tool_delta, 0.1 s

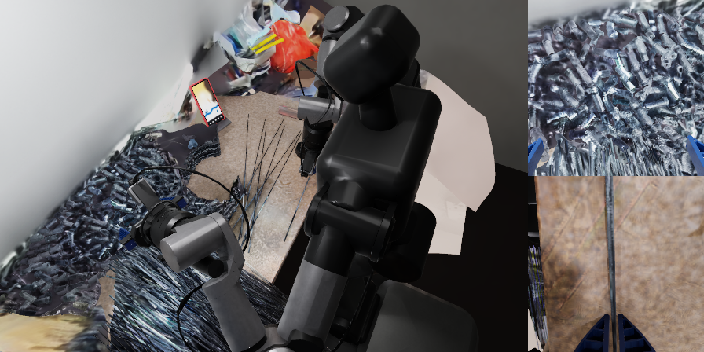R 165 1018 817, 0 100 0, -93 0 37, 6. L -290 781 484, -62 57 54, 66 1 75, 102. Camera 1031, 0 79 61, 100 0 0

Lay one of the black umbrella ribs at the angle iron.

R500501500500500500512
